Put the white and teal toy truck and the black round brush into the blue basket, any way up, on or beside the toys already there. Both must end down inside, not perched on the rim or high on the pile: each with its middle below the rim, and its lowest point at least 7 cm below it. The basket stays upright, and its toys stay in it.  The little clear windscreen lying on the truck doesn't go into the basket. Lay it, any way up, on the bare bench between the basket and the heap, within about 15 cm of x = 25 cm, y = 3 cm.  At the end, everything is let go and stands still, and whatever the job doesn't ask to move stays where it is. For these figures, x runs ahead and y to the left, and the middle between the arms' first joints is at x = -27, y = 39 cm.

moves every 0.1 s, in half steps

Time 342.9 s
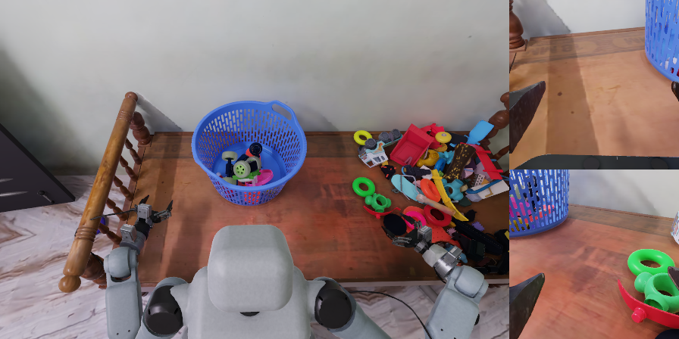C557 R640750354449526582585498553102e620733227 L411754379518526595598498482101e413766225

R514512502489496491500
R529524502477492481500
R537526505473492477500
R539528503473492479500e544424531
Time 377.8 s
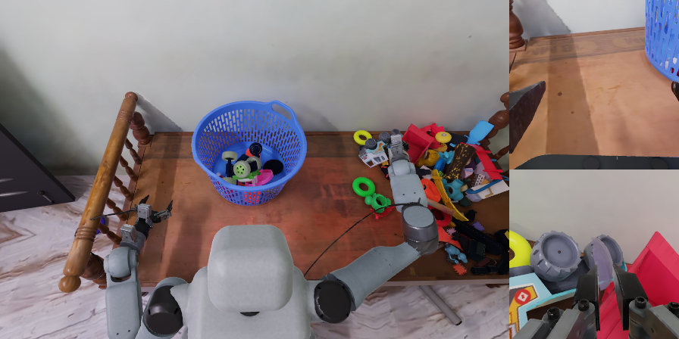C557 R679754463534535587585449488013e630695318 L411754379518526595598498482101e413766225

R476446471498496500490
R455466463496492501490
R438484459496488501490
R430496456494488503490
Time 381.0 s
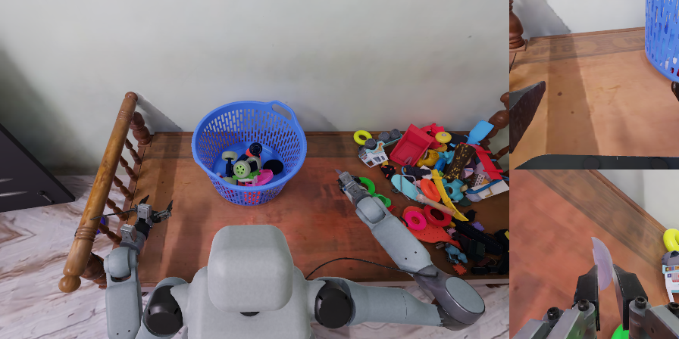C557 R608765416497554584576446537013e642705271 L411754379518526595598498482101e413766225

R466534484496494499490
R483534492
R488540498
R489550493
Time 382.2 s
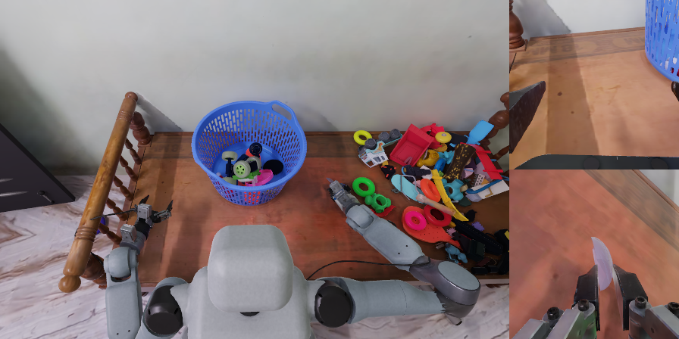C557 R601780413495555583574446540013e642700280 L411754379518526595598498482101e413766225

R504518499
R504512498
R502506498
R502504500
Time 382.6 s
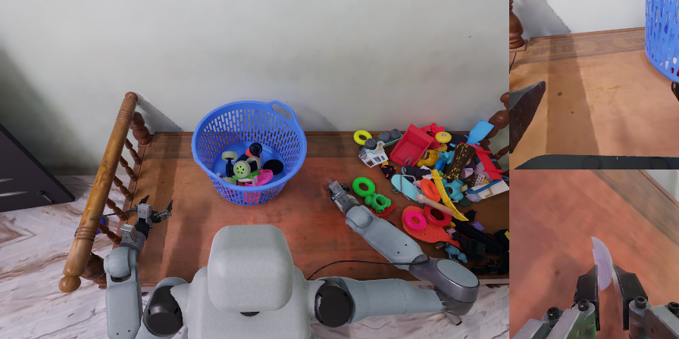C557 R601782413495555583574446540013e642699281 L411754379518526595598498482101e413766225

R502504500
R502504500
R502504498
R502504498
hold
R502502500500500500524
R502502500500500500524
R502502500500500500520
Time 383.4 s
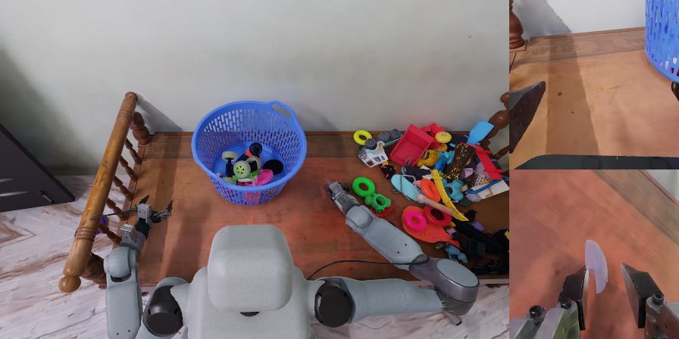C557 R601782413495555583574446540033e642699281 L411754379518526595598498482101e413766225

R500502500500500500506
hold
hold
hold
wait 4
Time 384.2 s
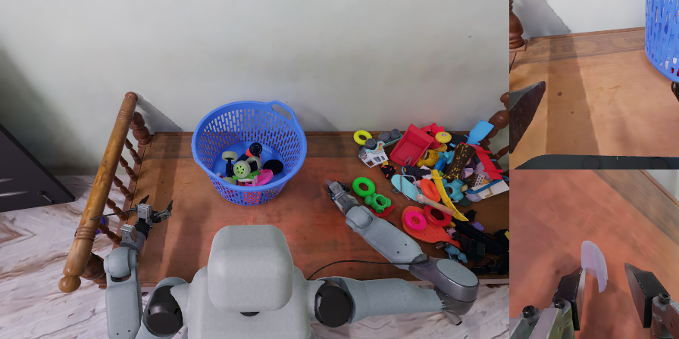C557 R601782413495555583574446540036e642700280 L411754379518526595598498482101e413766225

R504482481
R505464463
R516434482501502510509
R525416509502504518509
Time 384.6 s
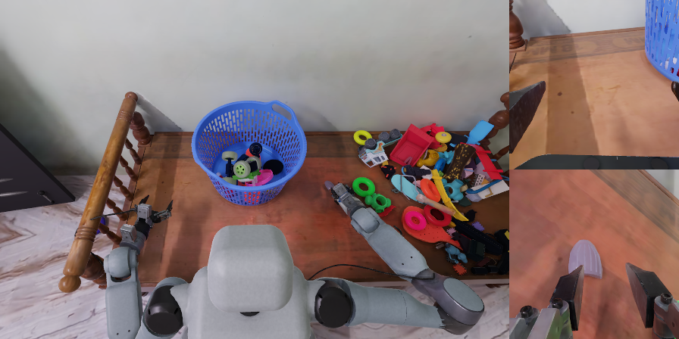C557 R604776408493557582577450541040e642705269 L411754379518526595598498482101e413766225

R551404536505510522518
R564408544503512526513
R575416553503512526517
R584424558501512526511
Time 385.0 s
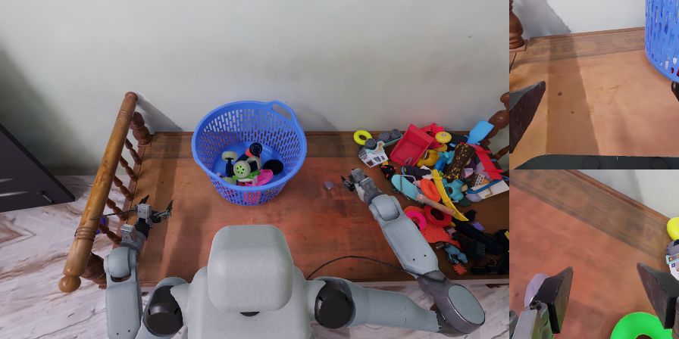C557 R615760417488555583587466535060e642707268 L411754379518526595598498482101e413766225

R579446554503508520512
R573460551504506516507
R568478544500504516500
R544486527501504508500
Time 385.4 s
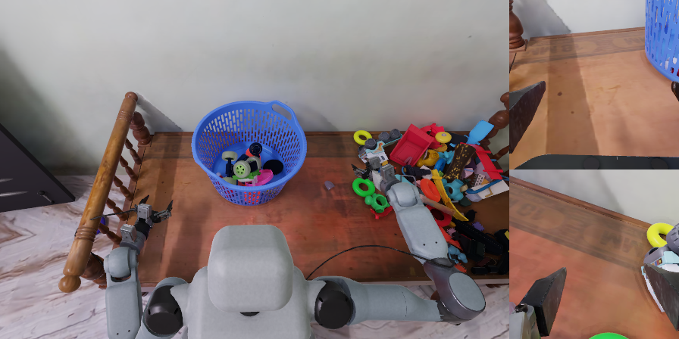C557 R627753426484552584592477532069e642702275 L411754379518526595598498482101e413766225

R548494528501504506500
R549498536500500512500
R568496546500502512500
R552502526499504506500
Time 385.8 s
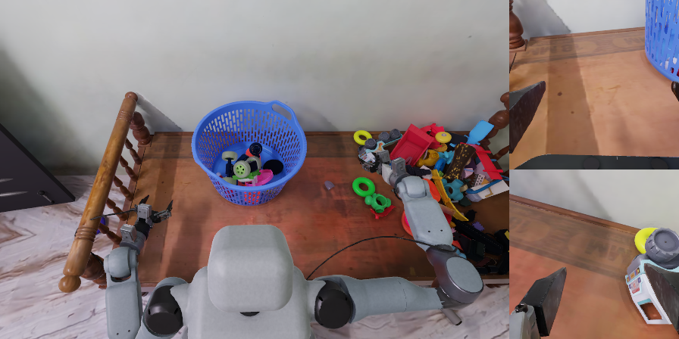C557 R636751433480550584594484531069e641697284 L411754379518526595598498482101e413766225

R549506524501502506500
R549508534502500512500
R566508540499502510500
R551508524
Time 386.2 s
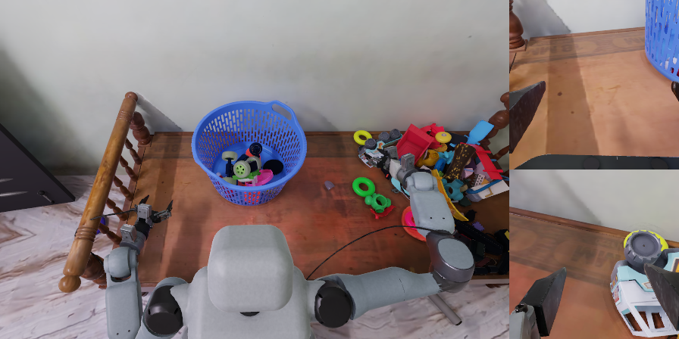C557 R644752440476548585594491532069e639692294 L411754379518526595598498482101e413766225

R545506519499502504500
R533506520501500506500
R535504522501502504500
R530502514
